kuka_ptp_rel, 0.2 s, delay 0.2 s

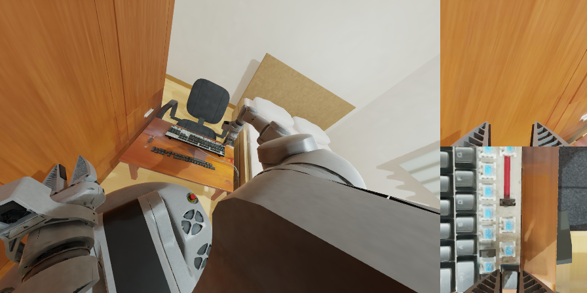R joints -20 -68 -36 -48 -8 -14 69, 405 -693 45, 6 -6 -100, 73 -68 9, 13. L joints 122 -3 40 -155 15 14 18, 341 67 285, 93 -2 -36, 10 -95 30, 35. Base. Head -43 54. Camera 43 -22 687, 37 -64 -67, -56 -73 40

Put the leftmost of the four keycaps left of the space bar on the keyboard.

R: PTP_REL {A1 -0.13, A2 0.21, A3 -0.06, A4 0.18, A5 0.03, A6 0.07, A7 -0.29}
R: GRIP(10.0)
L: GRIP(35.9)
